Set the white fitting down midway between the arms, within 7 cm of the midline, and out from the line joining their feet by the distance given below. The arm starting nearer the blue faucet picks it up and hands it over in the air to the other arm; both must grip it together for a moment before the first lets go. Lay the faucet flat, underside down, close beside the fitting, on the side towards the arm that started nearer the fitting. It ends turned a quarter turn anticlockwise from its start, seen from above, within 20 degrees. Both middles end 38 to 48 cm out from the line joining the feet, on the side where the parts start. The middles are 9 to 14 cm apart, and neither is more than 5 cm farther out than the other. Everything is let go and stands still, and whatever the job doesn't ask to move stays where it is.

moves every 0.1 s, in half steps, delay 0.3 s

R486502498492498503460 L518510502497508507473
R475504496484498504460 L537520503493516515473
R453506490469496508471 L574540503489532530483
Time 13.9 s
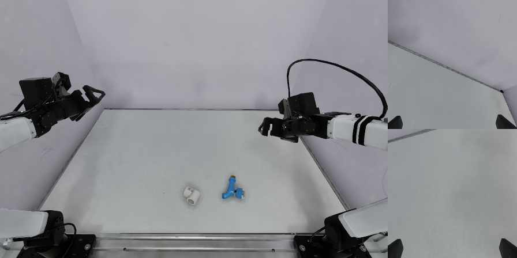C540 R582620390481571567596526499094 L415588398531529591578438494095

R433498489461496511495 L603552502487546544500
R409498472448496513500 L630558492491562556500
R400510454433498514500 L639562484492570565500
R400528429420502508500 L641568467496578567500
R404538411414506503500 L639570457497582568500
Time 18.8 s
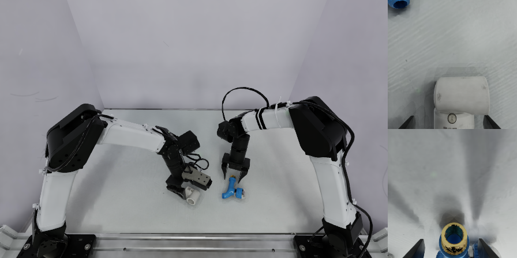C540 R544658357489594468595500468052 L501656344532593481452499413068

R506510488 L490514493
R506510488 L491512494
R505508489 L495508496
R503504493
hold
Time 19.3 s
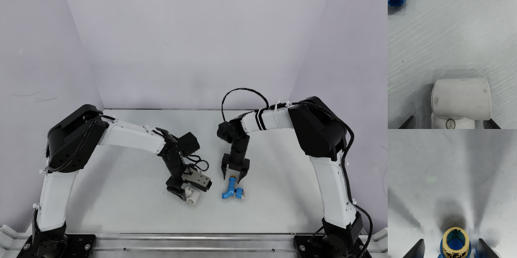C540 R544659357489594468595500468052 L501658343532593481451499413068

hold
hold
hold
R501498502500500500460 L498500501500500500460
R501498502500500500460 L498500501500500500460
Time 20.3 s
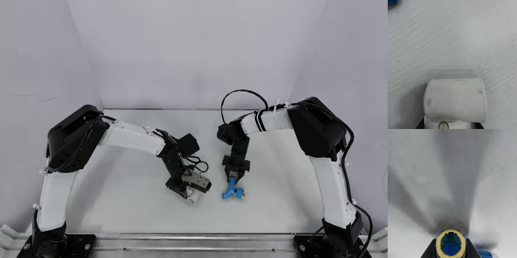C540 R544659356490594467595500469027 L500658343532593481452499412042

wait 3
R500488503 L498484501
R498478504 L500468503
R497458507 L501440512500494500490
R497442510 L505412524500490500490
R499420513502502503490 L511392566503468500490
R503404515505504506490 L514380608506446498490
R512388533514514522490 L503396648507422500490
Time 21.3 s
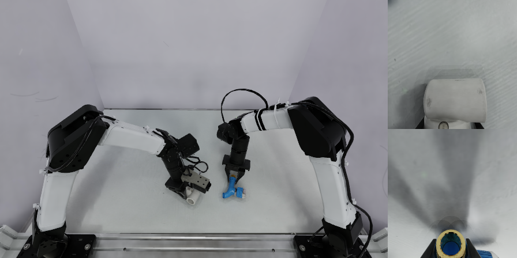C540 R544658356490594466595499469027 L499658342530593480452496412042

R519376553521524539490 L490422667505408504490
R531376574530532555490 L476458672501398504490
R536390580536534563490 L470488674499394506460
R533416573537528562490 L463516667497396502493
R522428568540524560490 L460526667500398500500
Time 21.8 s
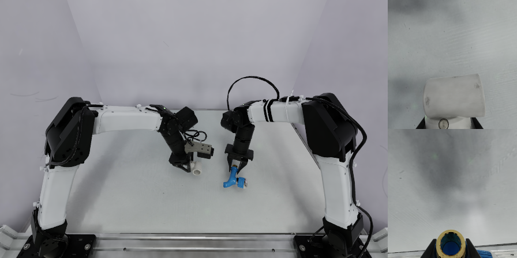C540 R545647359485594469594504467027 L502642361536593492479500402041

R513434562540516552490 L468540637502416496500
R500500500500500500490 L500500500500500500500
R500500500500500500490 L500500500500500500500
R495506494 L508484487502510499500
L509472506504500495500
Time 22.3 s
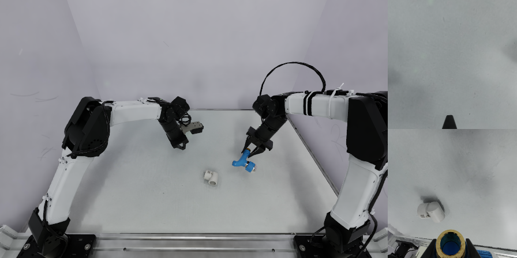C540 R556634371454589492579536450027 L494648391531595510541497409000

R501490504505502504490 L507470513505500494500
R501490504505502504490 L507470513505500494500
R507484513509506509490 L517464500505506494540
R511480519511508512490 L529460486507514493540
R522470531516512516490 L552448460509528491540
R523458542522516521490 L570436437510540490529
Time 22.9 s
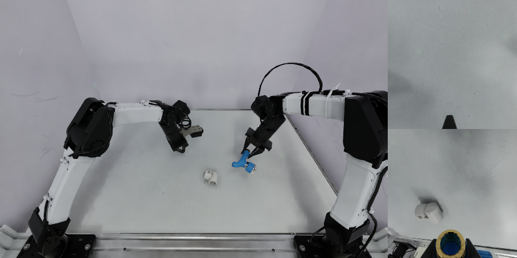C540 R556635371457589488581532450027 L494650389529595508538496408005

R529446553530518528490 L591422407511554487525
R534440557532520531490 L598408393511560485512
R534440557532518531490 L586404404513556483500
R529442553533514528490 L571408417513550483500
R516450543530508525490 L550422439511538485500
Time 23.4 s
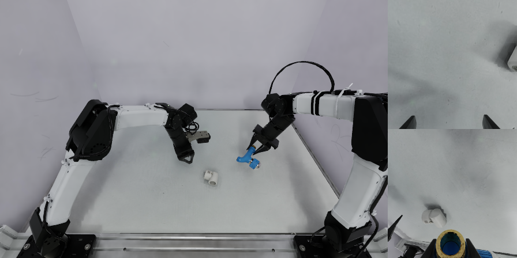C540 R563633375452588498573539445027 L502649379530595503523496403067

R509456533525504521490 L536434454509530486500
R498464524522502516490 L524444475508520487500
R493468517518500514490 L516450488507514490500
R489474513515498511490 L513454493506510491500
R488474511513498511490 L511456495504508492500
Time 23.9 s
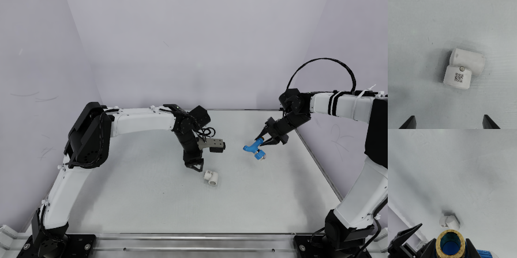C540 R570628382444582513563553443027 L512642365534594498498498400067

R489474513511498509490 L512456496506506491500
R491474511511498509490 L512456496506506491500
R493478510510498507490 L513458498506506491500
R493482507509498506490 L512466499504504492500
R496490505505500504490 L509480499502502496500
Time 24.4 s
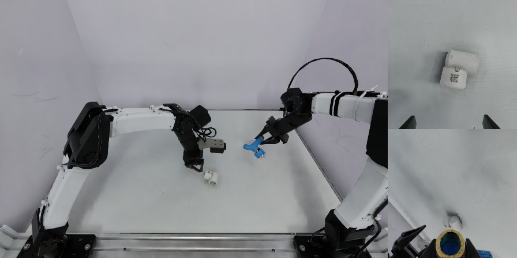C540 R570627383442580516561556444027 L512641364535594497495499400067

hold
R502504499 L496510498
R503506498 L497510500
R502506499 L497510500
R502504499 L498510501
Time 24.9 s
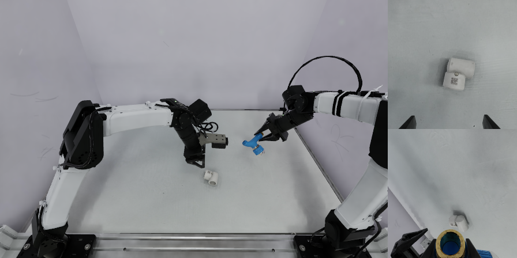C540 R568623384439577519560561448027 L514634364539592499493502400067

R502504499 L498510501
R502504499 L498510501
R502504499 L498510501
L498510501
L498510501
R502504499 L503524500498506501500
L507540500498514504500
L516572498496524505500
L522600496495532506500
L525602494495530504500
L525592494497526500500
L526562496501518494500
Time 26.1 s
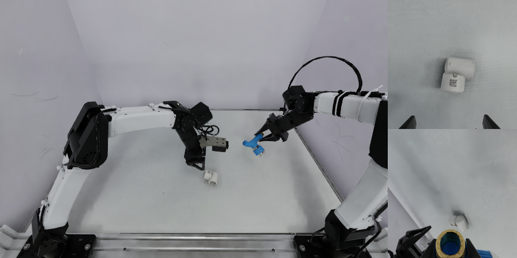C540 R569624384439577519560561447027 L515640364536593496487500401067

L529544499503512493500
L523534498503508493500
L518536497501504494500
L512532496
L508532494
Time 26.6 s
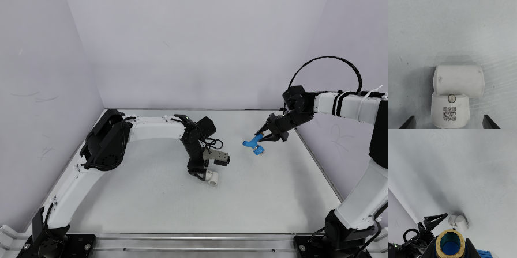C540 R569624384439577519560561447027 L517654363533594490477498403067

L504530492
L501528492
L499526491
L496526491
L496524491
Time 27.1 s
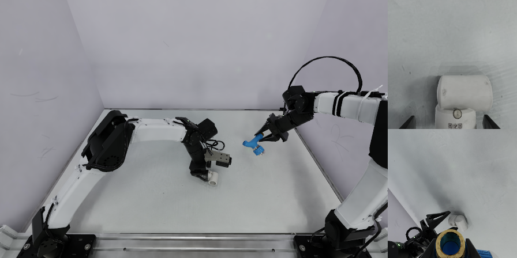C540 R569624384439577519560560447027 L520656363536593492476501403067

L496524491495502504500
L497522492
L499514496
L500504497
L502496499
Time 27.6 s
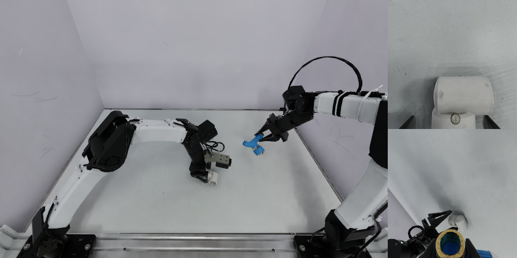C540 R569624384439577519560560447027 L519658363535593491476499403067

L502496499
L502496499
hold
hold
L500496503
L500496503
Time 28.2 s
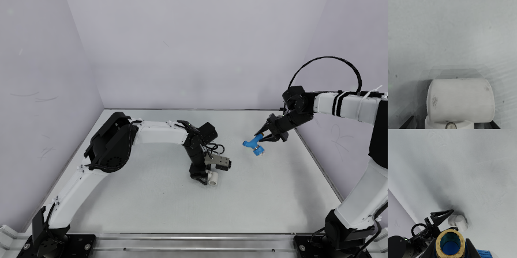C540 R569624384439577519560560447027 L519660362534593489475498403067

L500496503
L501496502
L501496502500500500460
L501496502500500500460
L501496502502500499460
L501498502502500499460
L501500502502500499460
L501500502502500499460
hold
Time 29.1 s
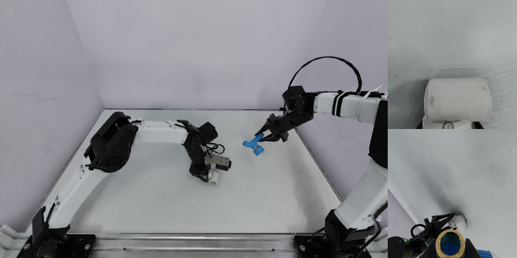C540 R569624384439577519560560447027 L519659362534593489475498403042

hold
hold
hold
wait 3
L497484500
L498466501
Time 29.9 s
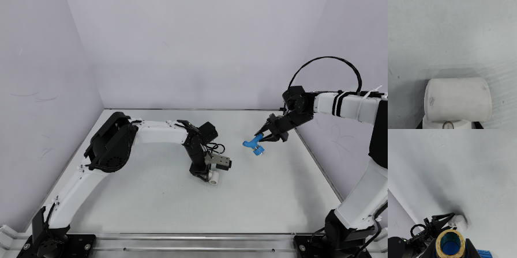C540 R569624384439577519560560447027 L520659362535593490475499403042

L492436513500496500490
L486406522500492500490
L470386561502476499490
L449378593503462498490
L417396631503444498490
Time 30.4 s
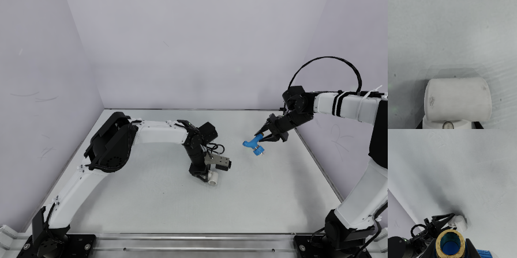C540 R569624384439577519560560447027 L519659362534593489475497403042

L396414654502432499490
L387448655503428500490
L390472648503428500490
L414508616504440499490
L438534592503452498490
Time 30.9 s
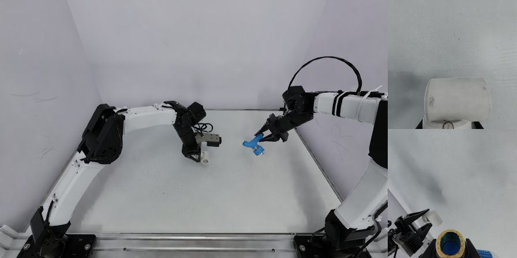C540 R569624384439577519560560447027 L509646381536593497498498400042

L468552558503468498490
L487558534503480498490
L500554520503488498490
L501550514503490500490
L501538514501492502490
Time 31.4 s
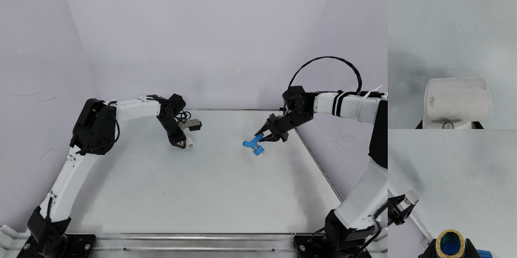C540 R569624384439577519560560447027 L493650399535593508527498404042

L502528513503492500490
L500520510501492502490
L499516508501492502490
L497512507500492503490
L496512505500494503490
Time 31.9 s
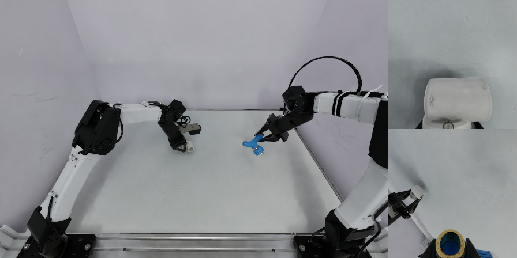C540 R569624384439577519560560447027 L494656400536593510529499404042

L496514505500494503490
L496514505498494501490
L498512504498494501490
L497510502
L498504501
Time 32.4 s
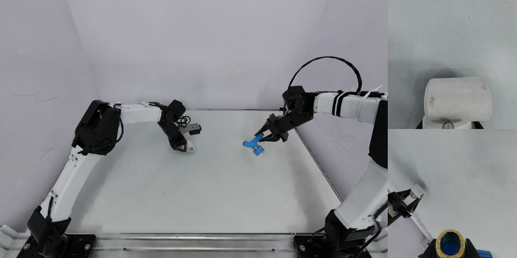C540 R569624384439577519560560447027 L494656401536593511530499405042

hold
hold
hold
hold
R491496514 L500498500500500500520
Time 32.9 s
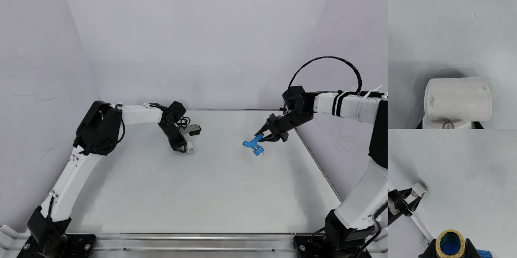C540 R569624384439577519560560447027 L493658401535593511532499405042

R484494529500498500490 L499498498500500500520
R465490557499494498490 L496484501500502500519
R449478586502492499490 L492468499
R414476599504488499490 L486436495
R387482593503484498490 L483406490501500502500
R364494564499478498490 L498362470511500505500
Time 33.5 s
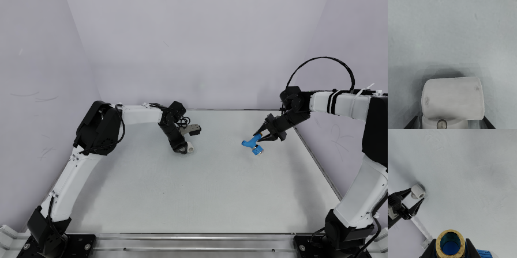C540 R568626389440578516560558445027 L493658401535593511532499405060

R350502539498474497490 L512324455524500505500
R349502496498472497490 L530306429537498508500
R349500468499470498490 L547314397544496510500
R362492442500470500490 L540350375547490510500
R372486435501472502490 L530380375546482509500
